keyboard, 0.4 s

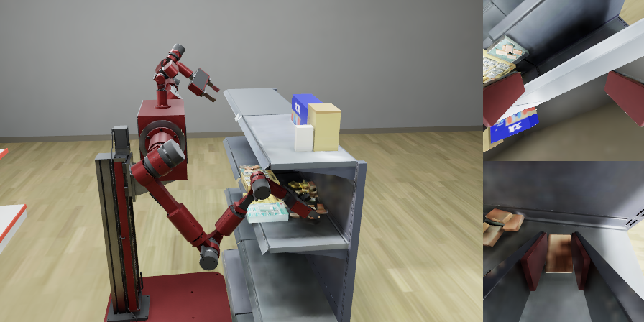R 283 765 1495, 78 59 21, 26 0 -97, 25. L -143 447 2266, 76 64 12, 17 -37 92, 92. Camera 818, 0 34 94, 100 0 0

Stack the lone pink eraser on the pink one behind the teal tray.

R> a38 r4 w83 x11
